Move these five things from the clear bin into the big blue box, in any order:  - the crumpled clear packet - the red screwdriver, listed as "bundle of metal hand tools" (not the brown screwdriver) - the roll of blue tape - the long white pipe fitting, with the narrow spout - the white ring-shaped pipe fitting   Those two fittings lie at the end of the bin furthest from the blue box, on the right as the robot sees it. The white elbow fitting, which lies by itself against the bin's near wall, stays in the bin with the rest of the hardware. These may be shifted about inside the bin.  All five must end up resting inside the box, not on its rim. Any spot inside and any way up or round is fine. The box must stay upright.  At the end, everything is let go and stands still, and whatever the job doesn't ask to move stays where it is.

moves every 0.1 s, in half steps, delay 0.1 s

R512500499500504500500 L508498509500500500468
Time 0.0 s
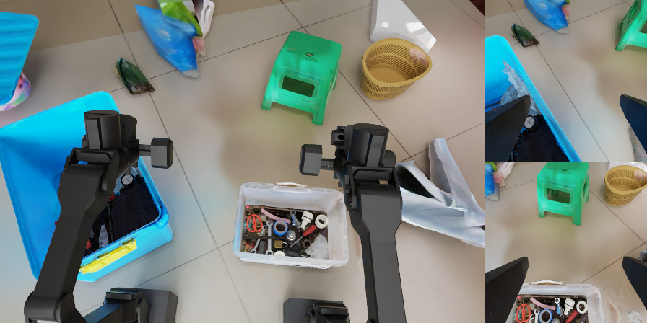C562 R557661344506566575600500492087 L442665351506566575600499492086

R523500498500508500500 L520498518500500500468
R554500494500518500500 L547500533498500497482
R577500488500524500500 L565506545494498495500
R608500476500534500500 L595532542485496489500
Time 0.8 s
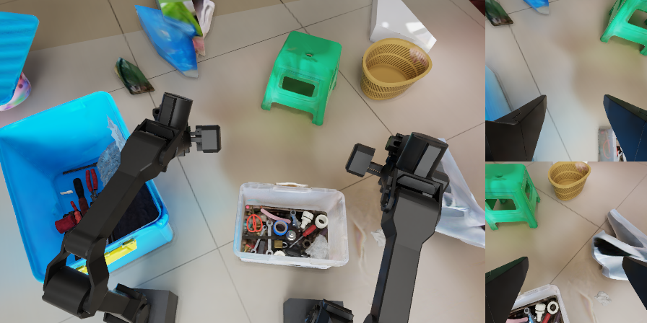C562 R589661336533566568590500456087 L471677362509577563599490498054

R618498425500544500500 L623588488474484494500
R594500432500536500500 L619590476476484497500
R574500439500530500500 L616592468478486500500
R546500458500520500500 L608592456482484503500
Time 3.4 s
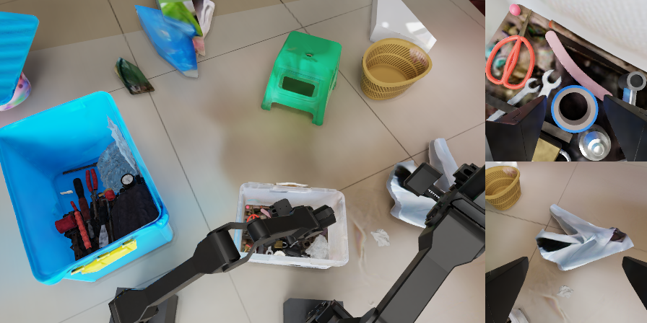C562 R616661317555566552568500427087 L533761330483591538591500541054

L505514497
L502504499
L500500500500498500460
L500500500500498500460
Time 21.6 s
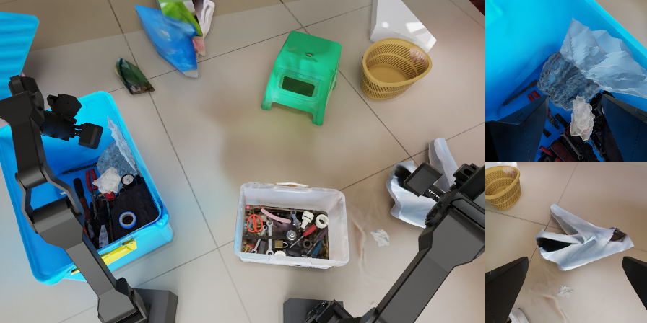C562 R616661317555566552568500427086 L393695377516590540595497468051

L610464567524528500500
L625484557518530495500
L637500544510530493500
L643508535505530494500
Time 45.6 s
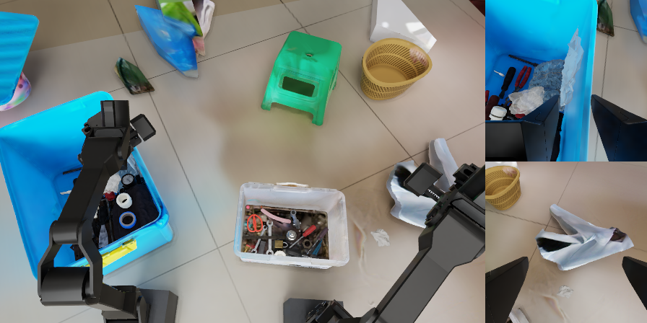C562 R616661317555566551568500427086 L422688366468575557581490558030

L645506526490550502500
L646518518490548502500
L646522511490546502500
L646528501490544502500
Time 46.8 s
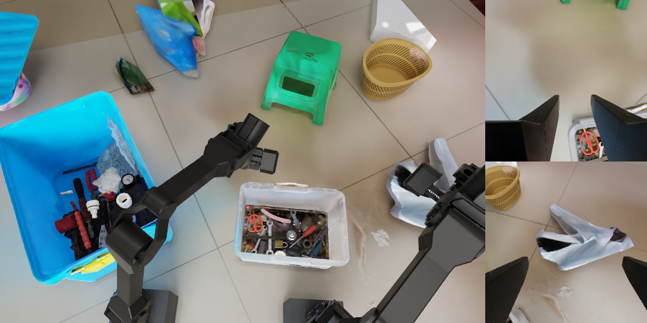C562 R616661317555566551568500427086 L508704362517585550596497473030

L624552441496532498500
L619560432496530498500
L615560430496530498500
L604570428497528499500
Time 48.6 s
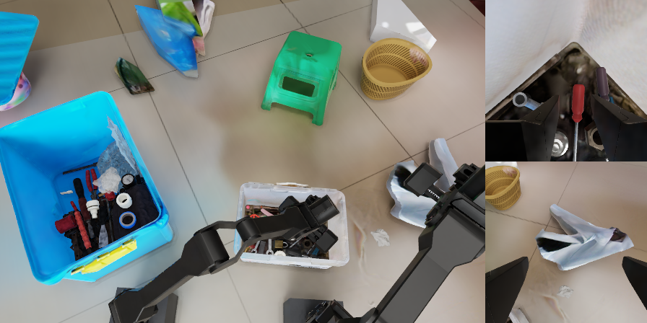C562 R616661317555566551568500427086 L557750329536588532568498427030

L508538502503510501500
L513552498504518502500
L513552498504518502500
L512544499503512501500
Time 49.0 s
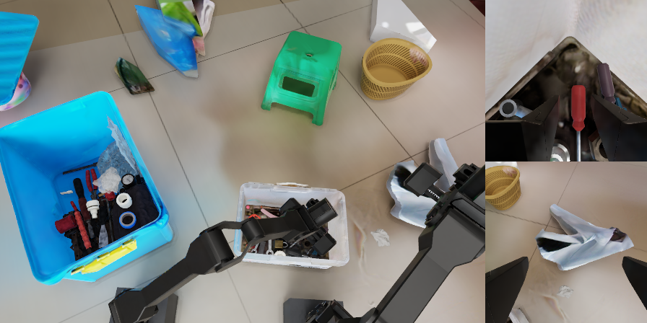C562 R616661317555566551568500427086 L559757329538587530562500422030

L507530500502506499500
L506522501
L500514500
L500506500
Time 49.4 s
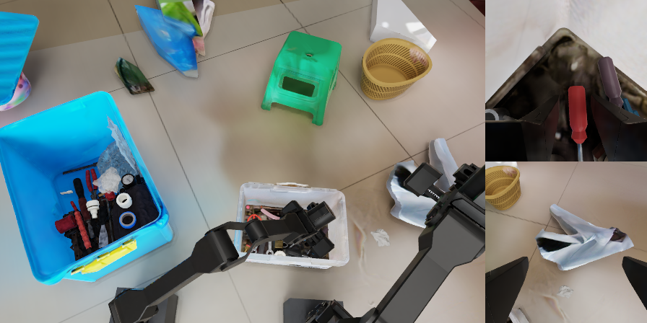C562 R616661317555566551568500427086 L560763329540587529559500419030

L500500500500500500470
L500502500500500500470
L500500500500500500484
L500500500500500500489
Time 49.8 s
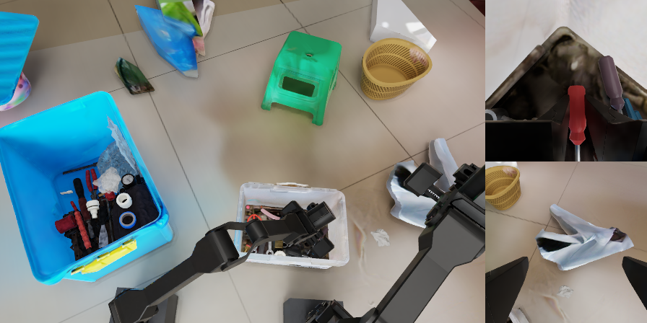C562 R616661317555566551568500427086 L560764329540587529559500419011

L500500500500500500489
L500500500500500500489
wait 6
L500488500
L499476498
L492454498496494498490
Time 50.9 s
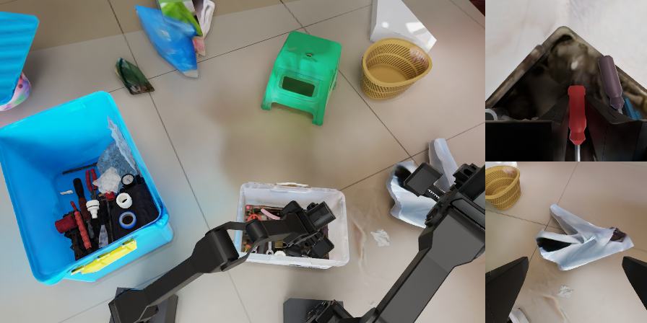C562 R616661317555566551568500427086 L560763329539587529559500419011

L488438501493486497490
L477428502489480498490
L468422503487476499490
L450410520491478501490
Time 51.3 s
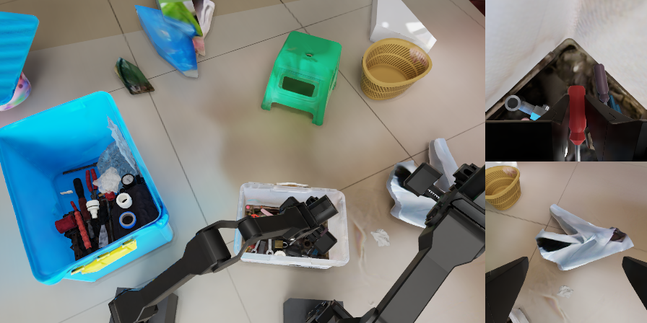C562 R616661317555566551568500427086 L557750329537588528566496425011

L442400535495482503490
L428396555501490504490
L421396565505494507490
L409408568506498508490
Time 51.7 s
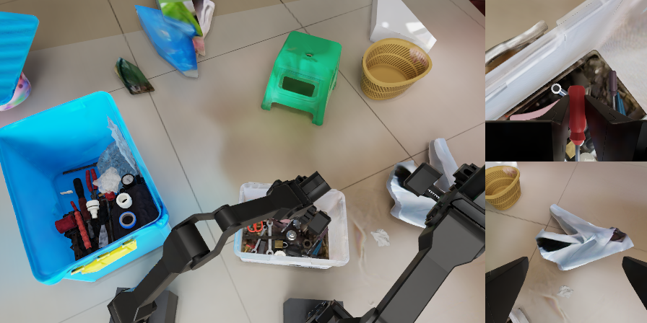C562 R616661317555566551568500427086 L545731337532590530574496433011

L403414570507500510490
L391428568505500511490
L383434567505498511490
L377444558502496510490
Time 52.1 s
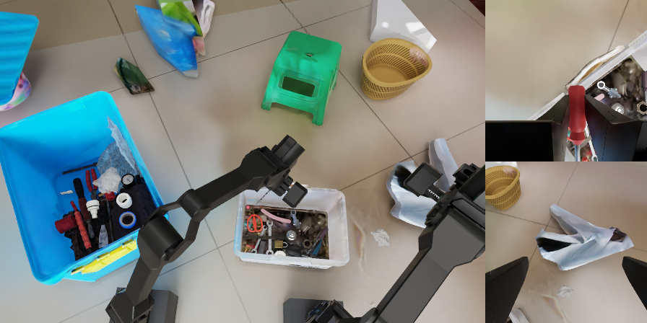C562 R616661317555566551568500427086 L525714351526591533575503434011

L373448552502496510490
L367452546501494509490
L364454539500494510490
L360458529500492510490
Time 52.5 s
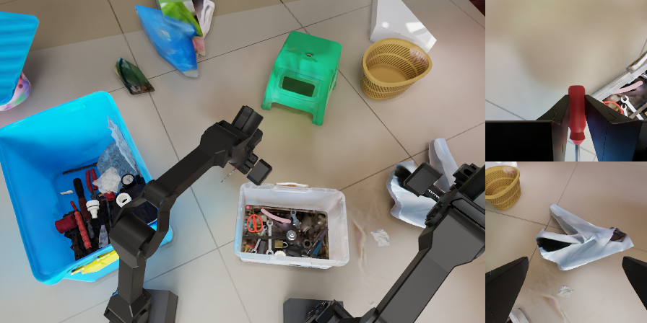C562 R616661317555566551568500427086 L500704362518592535576509436011

L359462522500490510490
L358466513500490510490
L357466504500490510490
L356470495500488510490
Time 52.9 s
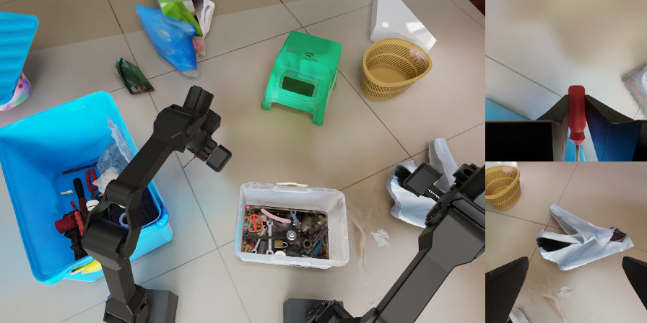C562 R616661317555566551568500427086 L471696366510593535580513441011

L357472490500486510490
L357474480500486510490
L357474473500484510490
L362480462498486508490
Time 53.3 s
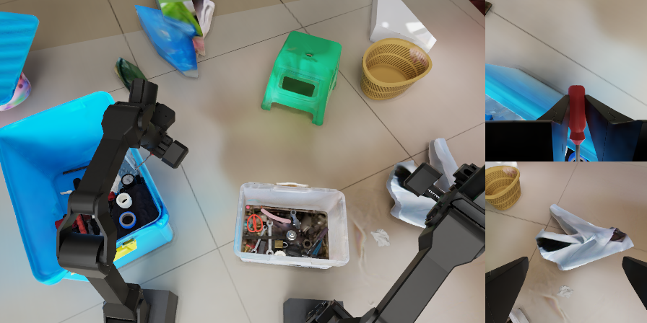C562 R616661317555566551568500427086 L442690363501594535584518448011

L366488454497486507490
L377516439490488502490
L387538428484488499490
L400562419484490491490
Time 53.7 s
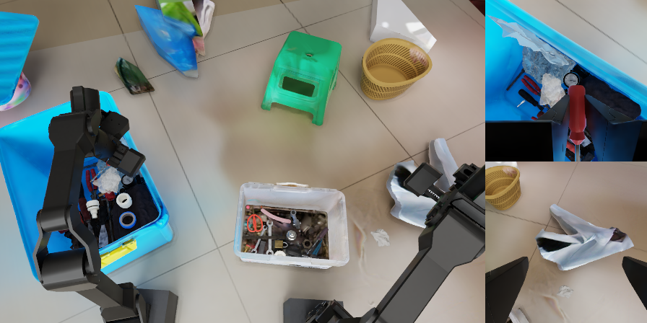C562 R616661317555566551568500427086 L416690353495595530588519456011

L406572417486492487490
L422592423490492490490
L434604429494492492490
L451622444497492495490
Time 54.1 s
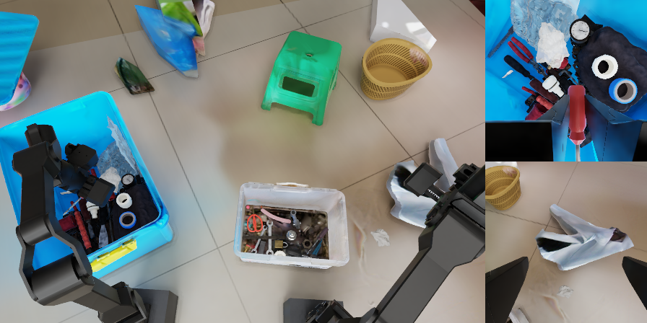C562 R616661317555566551568500427086 L399706336501598522591508460011

L461630454496492498490
L477624460495492496490
L487612463497488495490
L493586473499490496490
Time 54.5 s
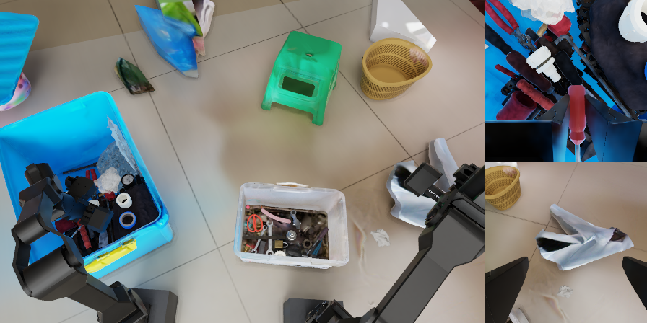C562 R616661317555566551568500427086 L392730326503598519594504465011

L499564484502492496490
L497540495503496498490
L499528498503498498490
L500514500503500501520
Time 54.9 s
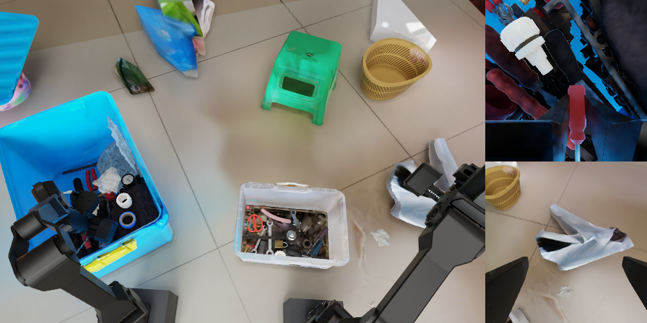C562 R616661317555566551568500427086 L392742323504598520595502469011

L500504500502500499520
L500500500500500500518
hold
hold
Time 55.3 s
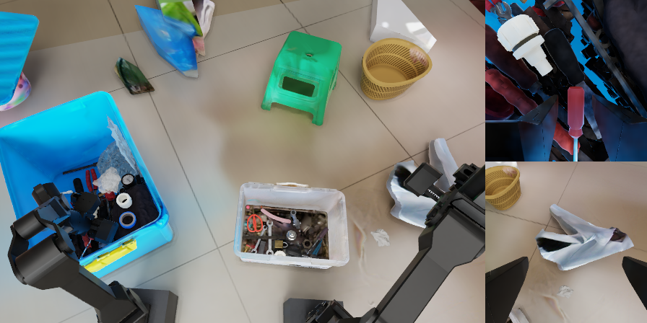C562 R616661317555566551568500427086 L392743323505598521595502470031

hold
hold
L499488503
L499478503500504500500
L497448514503510505500
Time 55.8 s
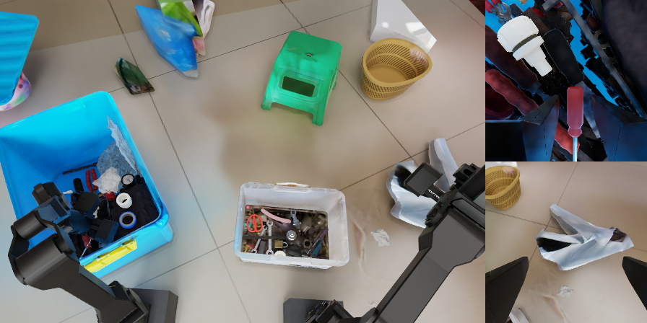C562 R616661317555566551568500427086 L392742323505598521595502469030

L496426519505514507500
L501394526508518509500
L507374524510518508500
L516364509508512504500
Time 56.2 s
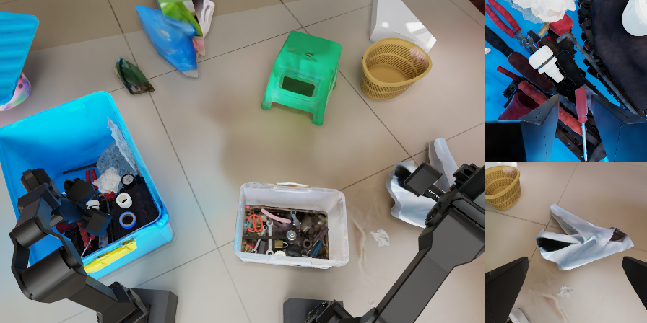C562 R616661317555566551568500427086 L392726327503597525591508460030

L521362492504506502500
L520374466497488495500
L521386449489472488500
L514406446490476490500
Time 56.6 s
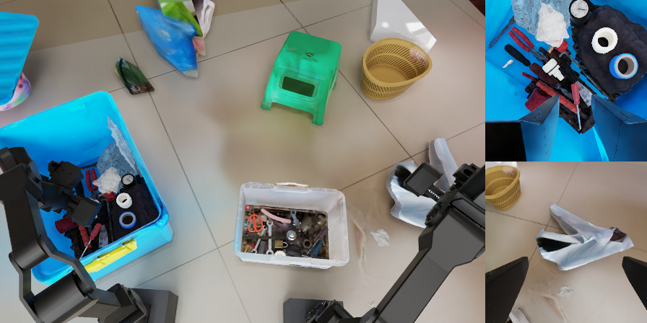C562 R616661317555566551568500427086 L395699325503597525592507461030

L508418455494486495500
L502444472
L503462483
L502484492
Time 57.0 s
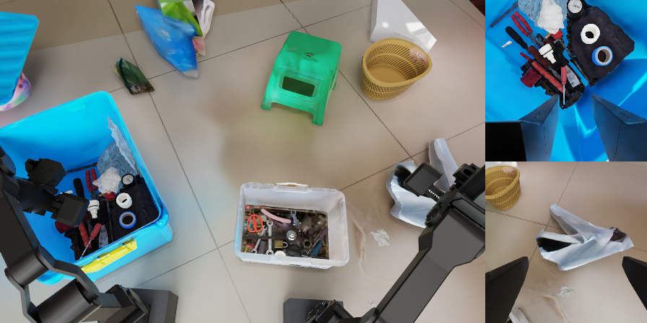C562 R616661317555566551568500427086 L396685317504598522595502470030

L501494497
hold
hold
hold
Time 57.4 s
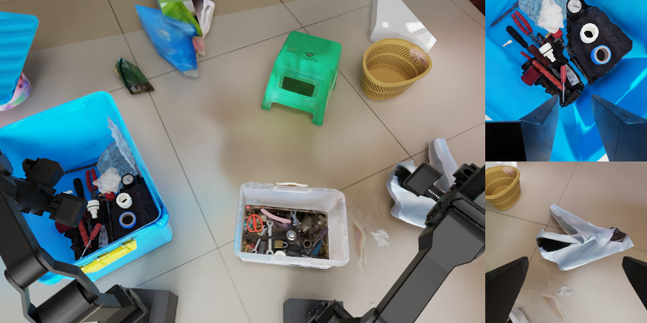C562 R616661317555566551568500427086 L396684316504598521595502470030

hold
hold
hold
hold
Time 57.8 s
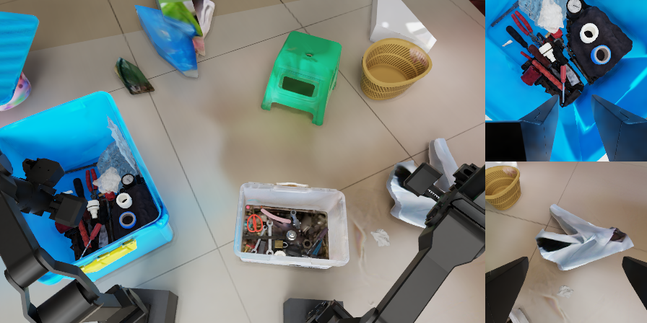C562 R616661317555566551568500427086 L396684316504598521595502470030

hold
hold
hold
hold
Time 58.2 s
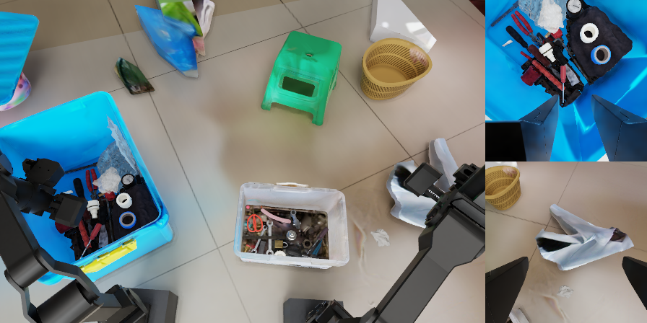C562 R616661317555566551568500427086 L396684316505598521595502470030

hold
hold
hold
hold
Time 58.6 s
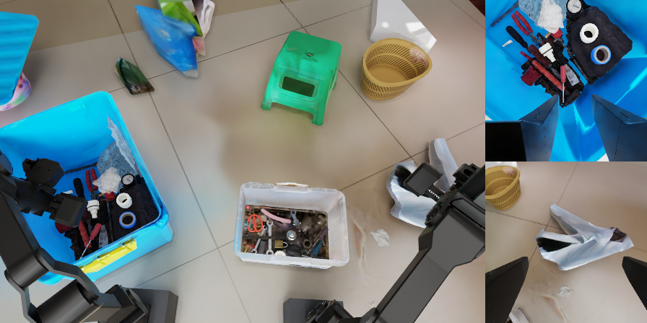C562 R616661317555566551568500427086 L396684316505598521595502470030

done
